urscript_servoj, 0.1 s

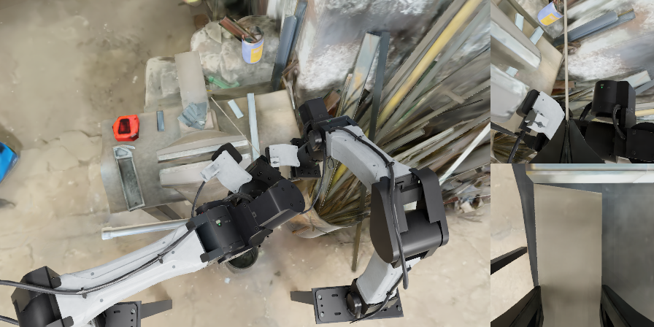R joints 12 111 72 -47 -17 -78, 339 -185 19, 0 29 -96, 100 2 1, 43. L joints -67 104 89 -30 -42 -95, 288 -87 234, 83 -24 -51, 31 -57 76, 1. Camera 53 -16 885, 34 -5 -94, -7 -100 3
servoj([0.2179, 1.9342, 1.2571, -0.8244, -0.2908, -1.3646]) # right
rq_move(144) # right
servoj([-1.1754, 1.8084, 1.5602, -0.5160, -0.7346, -1.6615]) # left
rq_move(252) # left

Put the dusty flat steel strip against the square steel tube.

servoj([0.2179, 1.9342, 1.2565, -0.8223, -0.2908, -1.3646]) # right
rq_move(109) # right
rq_move(255) # left
